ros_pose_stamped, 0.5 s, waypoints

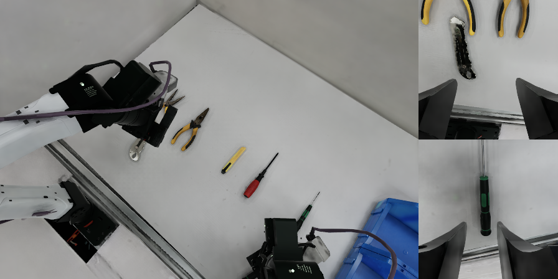R 194 -148 45, 15 -7 -99, -35 -94 1, 40. L 269 275 138, 40 7 -91, 15 -99 -1, 78. Camera 155 -24 759, 28 24 -93, 63 -77 -1
right_pose: {position: {x: 0.1938, y: -0.1485, z: 0.0449}, orientation: {x: 0.981, y: -0.176, z: 0.078, w: 0.019}}
right_gripper: {position: 0.0404}
left_pose: {position: {x: 0.2685, y: 0.2749, z: 0.1383}, orientation: {x: -0.975, y: -0.070, z: -0.208, w: 0.022}}
left_gripper: {position: 0.0783}

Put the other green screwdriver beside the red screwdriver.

right_pose: {position: {x: 0.1908, y: -0.1507, z: 0.0392}, orientation: {x: 0.981, y: -0.176, z: 0.077, w: 0.023}}
right_gripper: {position: 0.0397}
left_pose: {position: {x: 0.2683, y: 0.2748, z: 0.1383}, orientation: {x: -0.976, y: -0.070, z: -0.207, w: 0.022}}
left_gripper: {position: 0.0775}
